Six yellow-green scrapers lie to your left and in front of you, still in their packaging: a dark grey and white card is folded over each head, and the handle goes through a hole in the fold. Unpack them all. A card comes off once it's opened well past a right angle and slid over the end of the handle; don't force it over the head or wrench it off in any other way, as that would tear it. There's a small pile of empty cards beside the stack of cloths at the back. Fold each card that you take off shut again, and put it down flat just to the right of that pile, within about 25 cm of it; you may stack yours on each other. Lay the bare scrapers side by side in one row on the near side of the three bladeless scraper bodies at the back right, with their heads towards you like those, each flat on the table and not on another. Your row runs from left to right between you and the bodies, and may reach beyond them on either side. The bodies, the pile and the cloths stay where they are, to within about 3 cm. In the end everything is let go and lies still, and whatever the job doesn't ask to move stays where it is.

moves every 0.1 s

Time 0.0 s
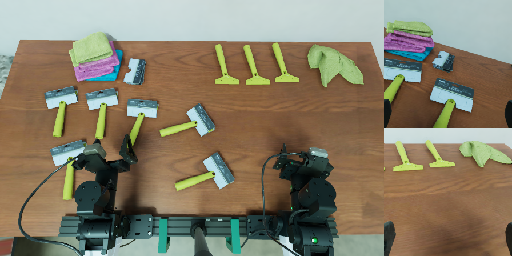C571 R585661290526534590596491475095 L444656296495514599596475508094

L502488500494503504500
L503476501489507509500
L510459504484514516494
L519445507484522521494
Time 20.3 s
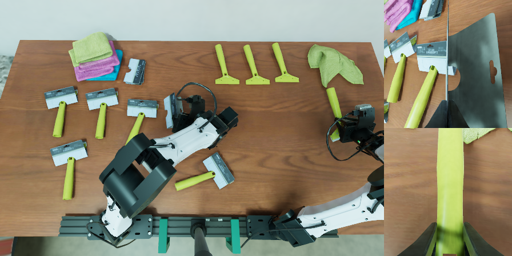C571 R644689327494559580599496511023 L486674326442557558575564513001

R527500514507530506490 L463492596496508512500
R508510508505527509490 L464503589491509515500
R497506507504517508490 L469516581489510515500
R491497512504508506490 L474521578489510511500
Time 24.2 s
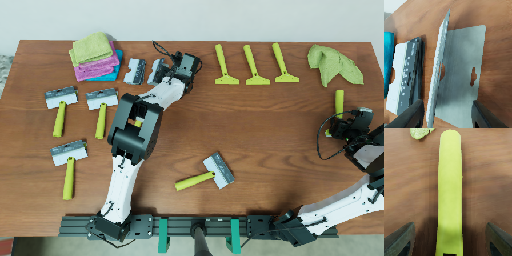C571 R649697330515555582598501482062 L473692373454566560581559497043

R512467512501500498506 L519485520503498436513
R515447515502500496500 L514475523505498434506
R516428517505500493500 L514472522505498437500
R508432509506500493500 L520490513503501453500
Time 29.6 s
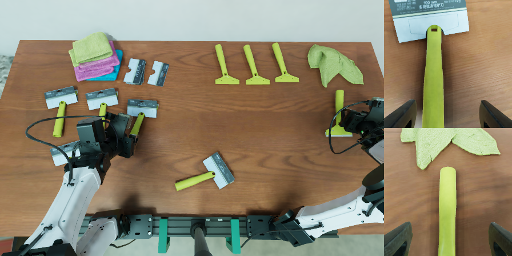C571 R650681331515555582598501481066 L451680306524578558595493471052

L491485507508500505500
L491485507508500505500
L491485507508500505500
L491485506508499505500
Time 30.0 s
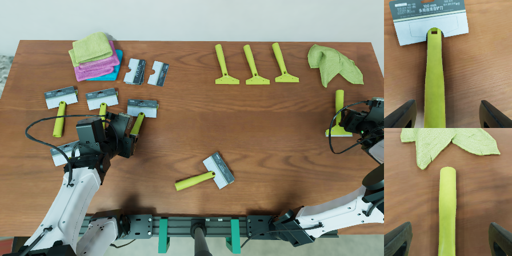C571 R650681331515555582598501481066 L451679307523577560595495469052

L492488505506498504500
L493493503504498503500
L495499501
L497500500
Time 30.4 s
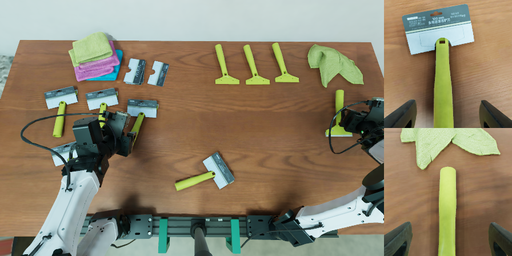C571 R650681331515555582598501481066 L449676308521574563595499470052

hold
hold
hold
hold
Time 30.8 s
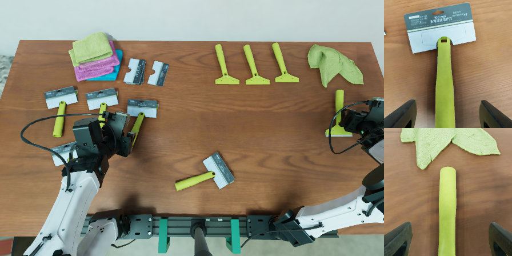C571 R650681331515555582598501481066 L449676308520575564596500471052

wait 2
L498519500500499499500
L496537500500498499500
L496556495496496498500
L498563492493496498500
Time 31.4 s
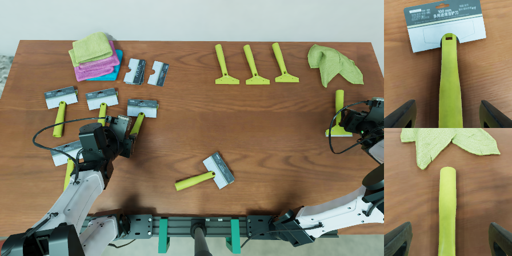C571 R650681331515555582598501481066 L447686310518571568596502472052

L499551492493497498500
L500539492493498498500
L500522495495498498500
L500511497497499499500
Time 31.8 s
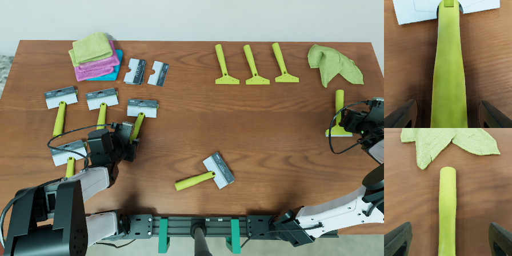C571 R650681331515555582598501481066 L447697308518574565596500473052

L500506497
L500505498
L500505498
L500504498
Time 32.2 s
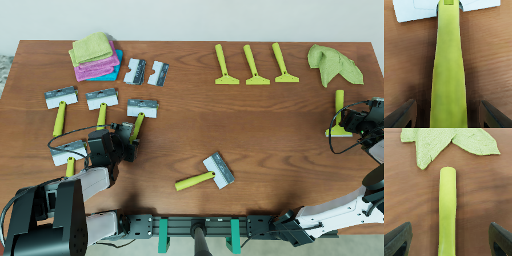C571 R650681331515555582598501481066 L447698308518574565596500473052

L500504499498499499460
L500502499498499499460
L500502500499499499470
L500501500499499500474
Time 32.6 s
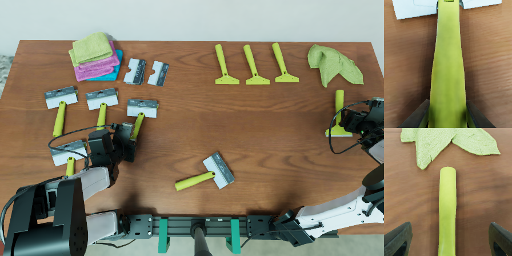C571 R650681331515555582598501481066 L447698308518574565597500474027

L500501500499500500474
L500501500499500500474
L499483505501500500490
L499465510504500501490
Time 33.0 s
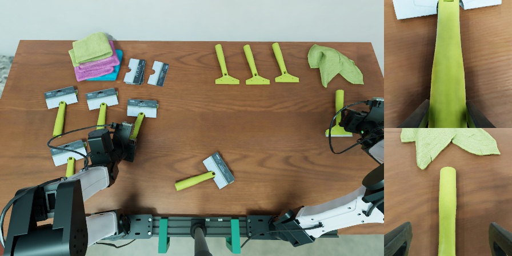C571 R650681331515555582598501481066 L447697307518576563597498474027

R495501499493492498500 L499449511506501501490
R490501499487485495500 L500439514508501501490
R477493502484473489495 L504436520510507501490
R467485506485464484495 L508441521510512501490
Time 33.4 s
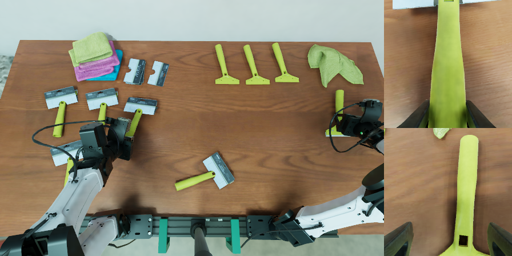C571 R642686327499572570600506495063 L448685306518578559596497474027

R447485507489460484494 L518457520508528501490
R437482508494461484500 L527468521508542500490
R430481505498465487500 L532477523508551499490
R426482502499469489500 L535484521509554498490
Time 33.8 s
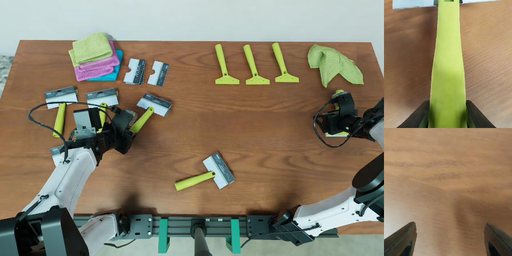C571 R620684328479580556594502533058 L453682309538581544582492444027

R422490495498472493495 L534483522512554497490
R420497491497474495495 L533481523514554496490
R420499490497476497500 L533481524515553495490
R420499490498477498500 L533483525517553495490
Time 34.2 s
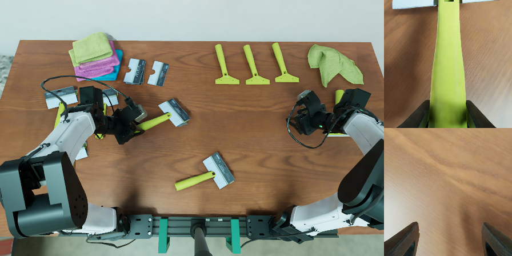C571 R592684326464582545581503559054 L460682313557580518547486413027

R419499490499477499500 L533488523517551494490
R420499489499478500500 L531493521516549494490
R420499489500478502494 L525499519516540493490
R421499489500479504494 L521503517515532493490
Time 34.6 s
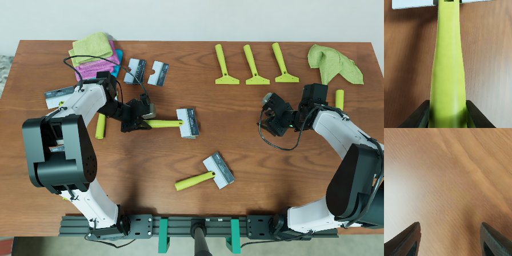C571 R564685323453583531561505579050 L467684317562578494505488401027

R422500490501479506494 L515506512513519494490
R422499492502478509500 L511509509511509494490
R425503491502476512500 L509514507509504495490
R428508490501474514500 L509522499504502495490
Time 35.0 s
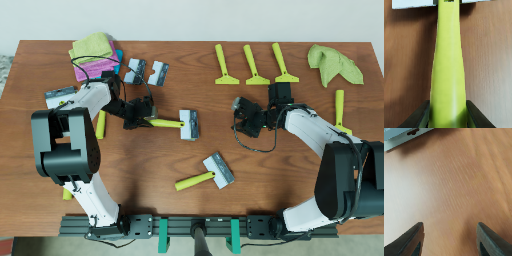C571 R539687319440578517538509592045 L467689320562578495496498400027

R438507494504471517494 L509524495500502497490
R446502500509468520494 L510521495500502499490
R465499504513470521494 L509512497501502501490
R479499503514473521500 L509506497501502502490
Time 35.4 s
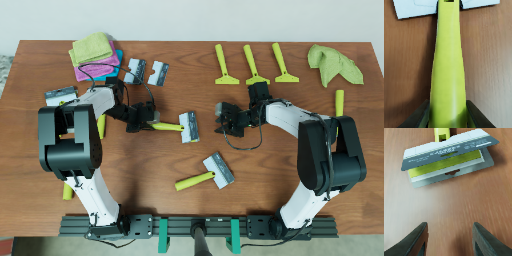C571 R525692318425567499509511599038 L468696320562578496495498400027

R490495501512481516500 L507504496500502503490
R496493503511488512500 L506503496500502504490
R500490506509494508500 L504503496500502504490
R501492508506497505500 L504502496500502504490
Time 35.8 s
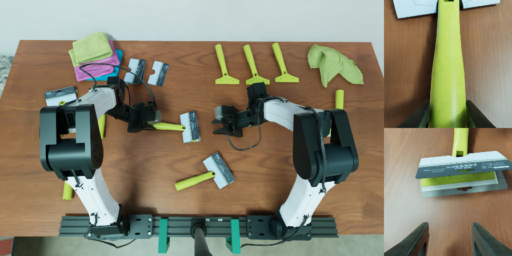C571 R523691317419559494496505600037 L469696320562578495495498400027

R501495506504498503500 L503502496500502503490
R501496506503499502500 L503502496500502503490
R501497506502500502500 L502502496500502503490
R501497506 L501502497500502503490
